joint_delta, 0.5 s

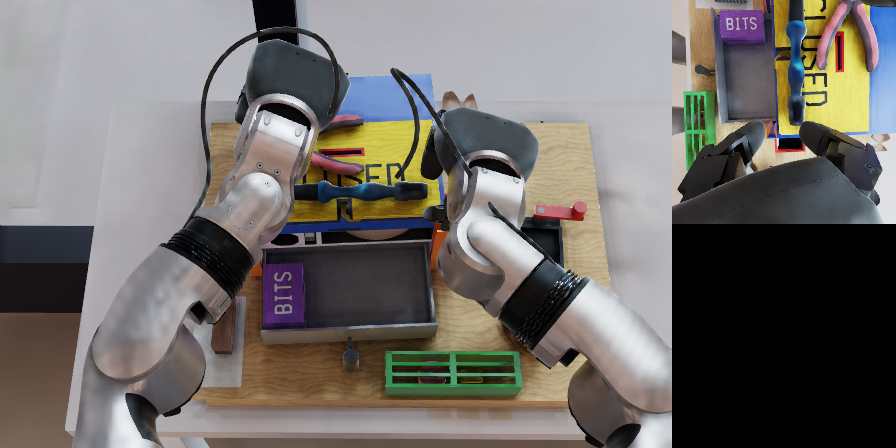R joints -72 -30 59 18 0 61 15, 404 -64 162, 1 32 -95, 100 5 3, 32, tips -12 56 127, -13 96 125, -47 34 57. L joints -79 21 -61 49 35 18 -24, 452 63 180, 5 -3 -100, 90 -42 5, 16, tips 23 65 119, 27 87 123, 51 33 44. Camera 3 2 892, 45 3 -89, 4 -100 -1

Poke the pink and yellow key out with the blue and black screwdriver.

R438583542644486467528507t500501500i500499500 L500500500500500500500506i500499500m500500500
